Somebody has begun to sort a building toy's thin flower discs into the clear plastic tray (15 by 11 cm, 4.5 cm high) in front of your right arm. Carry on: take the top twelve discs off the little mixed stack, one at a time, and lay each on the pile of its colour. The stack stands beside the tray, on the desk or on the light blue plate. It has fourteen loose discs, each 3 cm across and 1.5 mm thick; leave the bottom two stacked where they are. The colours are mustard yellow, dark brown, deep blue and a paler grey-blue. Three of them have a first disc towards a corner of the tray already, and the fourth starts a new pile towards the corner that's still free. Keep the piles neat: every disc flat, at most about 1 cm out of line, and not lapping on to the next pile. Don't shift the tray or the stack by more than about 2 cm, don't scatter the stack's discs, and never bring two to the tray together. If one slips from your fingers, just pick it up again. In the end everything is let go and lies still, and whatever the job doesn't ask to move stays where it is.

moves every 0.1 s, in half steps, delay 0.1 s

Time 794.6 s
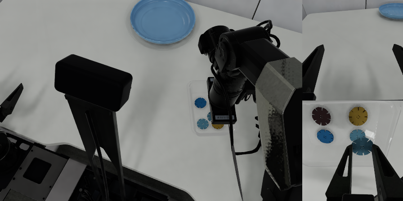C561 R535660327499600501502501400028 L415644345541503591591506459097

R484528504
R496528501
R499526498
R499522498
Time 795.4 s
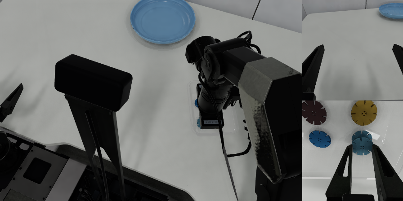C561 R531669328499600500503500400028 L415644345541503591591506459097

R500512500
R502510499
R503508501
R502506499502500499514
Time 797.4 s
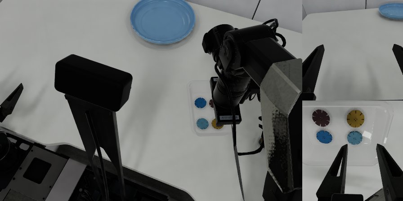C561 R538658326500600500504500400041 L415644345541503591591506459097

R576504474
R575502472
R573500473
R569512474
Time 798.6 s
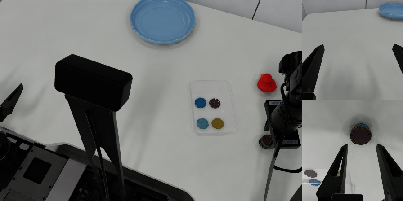C561 R568665315501600500503500400041 L415644345541503591591506459097

R506512500
R503514503
R503514503
R503512501
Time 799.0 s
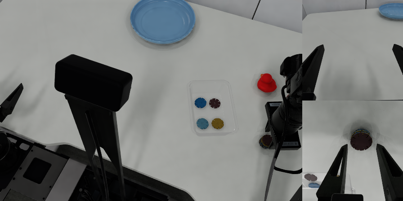C561 R569667316501600501503501400041 L415644345541503591591506459097

R503510501
R502508499501500502495
R501506497501500502495
hold
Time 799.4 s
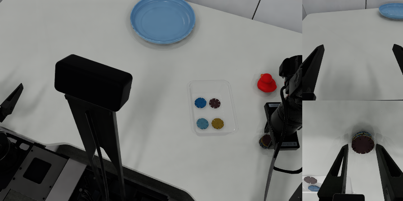C561 R569668316501600501503501400038 L415644345541503591591506459097

hold
hold
hold
hold
hold
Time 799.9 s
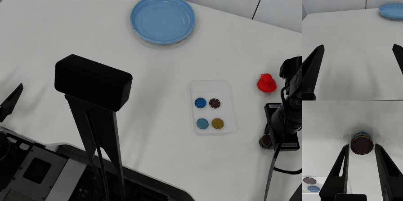C561 R569669316500600501503501400037 L415644345541503591591506459097

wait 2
R500492500500500500505
R501486497500500500505
R501492497
R501500502
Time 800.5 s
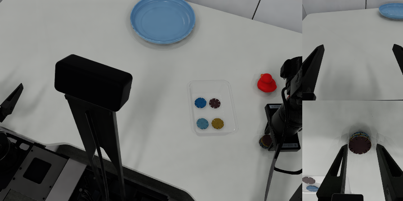C561 R569668315500600500503500400041 L415644345541503591591506459097

R501504504
R500506506
R501504504500500500495
R500502500498500501495
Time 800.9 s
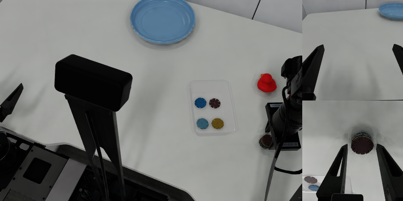C561 R570668316500600501503501400040 L415644345541503591591506459097

hold
hold
hold
hold
hold
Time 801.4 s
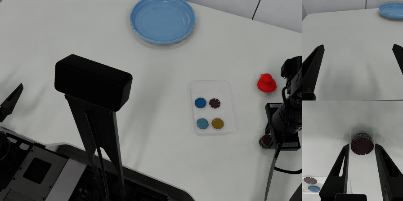C561 R569669316500600500503500400037 L415644345541503591591506459097

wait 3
R501500502502500499491
R501500502502500499491
R500500500500500500495
hold
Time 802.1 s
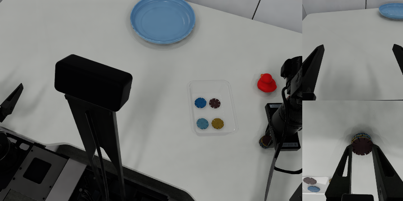C561 R569669316500600500503500400029 L415644345541503591591506459097

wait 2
R500490500
R500482500
R496452506
R492428507
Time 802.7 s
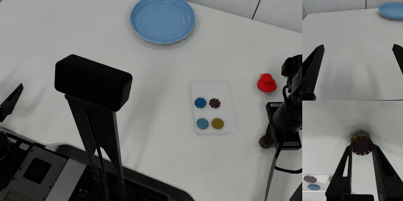C561 R569666315499600499503499400028 L415644345541503591591506459097

R496448510
R497480508
R496498501
R496500500
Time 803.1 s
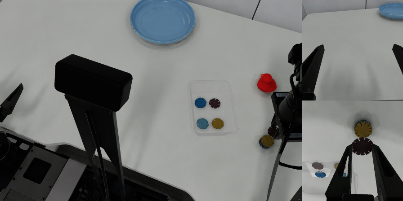C561 R569658317500600501502501400028 L415644345541503591591506459097

R496500500
hold
hold
hold
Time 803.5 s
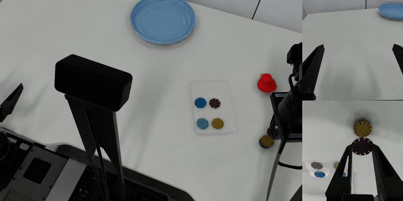C561 R569658316500600500503500400028 L415644345541503591591506459097

hold
R481494518
R464488534
R450490548
R447496551
R445498552
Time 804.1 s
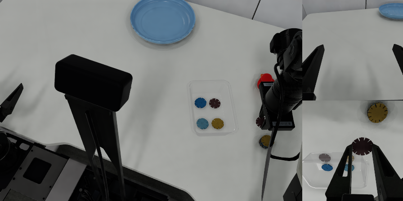C561 R562656323500600500501500400028 L415644345541503591591506459097

R461500537
R462500539
R455500544
R443502553
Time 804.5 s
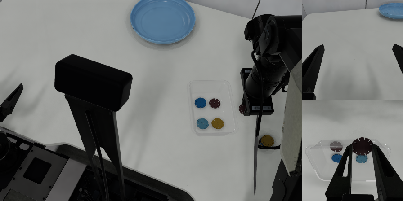C561 R553656332499600500501500400028 L415644345541503591591506459097

R459502538
R468520532
R470534532
R470538532
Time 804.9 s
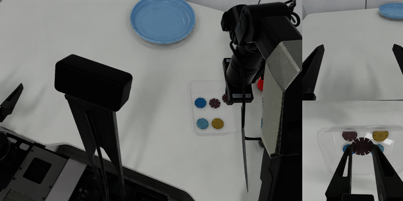C561 R545658339499600500502500400028 L415644345541503591591506459097

R477532522
R489528511
R496526506
R500524500
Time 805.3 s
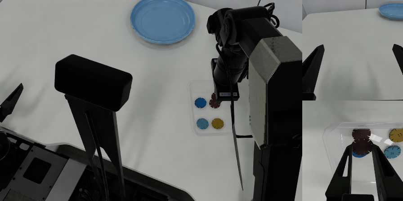C561 R541665343499600500503500400028 L415644345541503591591506459097

R500520500
R500518500
R502514499
R502512499
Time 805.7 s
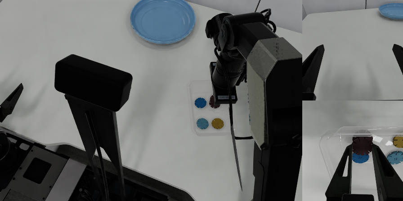C561 R541668343499600500503500400028 L415644345541503591591506459097

R502514499
R502510499
R501508497
R500508500
